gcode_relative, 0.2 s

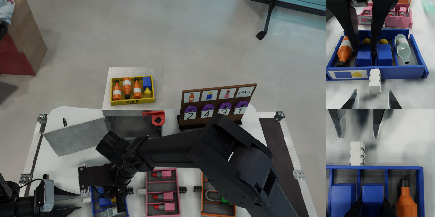R 230 136 22, -9 49 -87, 98 19 1, 20. L 199 216 23, 18 -93 -31, -98 -19 0, 30. Camera -28 -5 780, 57 -3 -82, -4 -100 1

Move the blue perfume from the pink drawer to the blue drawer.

T1 G91 G1 X-0.1 Y0.3 Z0.8 A0.0 B-0.1 C0.3 S31.7
T2 G91 G1 X0.0 Y0.0 Z0.0 A0.0 B0.0 C0.0 S30.4
